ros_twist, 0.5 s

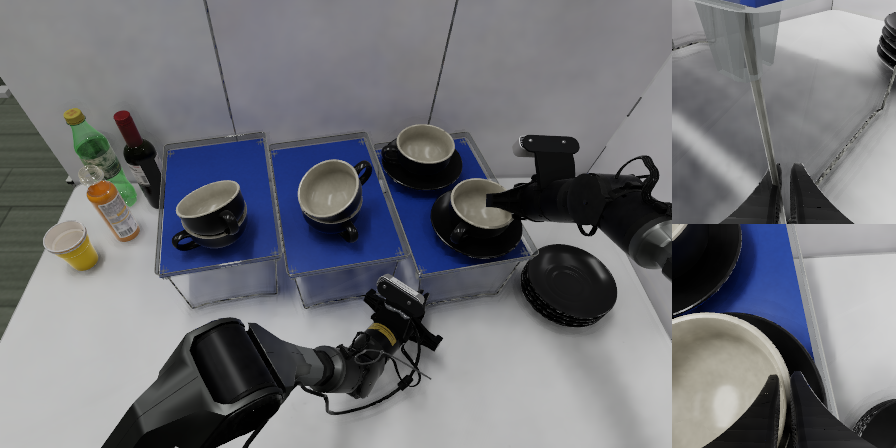R 460 -278 202, 65 9 -76, 3 -100 -9, 5. L 369 -141 39, 73 -60 -34, -64 -77 0, 5. Camera 1 8 732, 61 0 -79, 0 -100 0

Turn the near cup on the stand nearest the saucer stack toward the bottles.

right_twist: {linear: {x: -0.035, y: 0.006, z: -0.001}, angular: {x: 0.01, y: 0.00, z: -0.74}}
right_gripper: {position: 0.000}
left_twist: {linear: {x: 0.000, y: 0.000, z: 0.000}, angular: {x: 0.00, y: 0.00, z: 0.00}}
left_gripper: {position: 0.000}
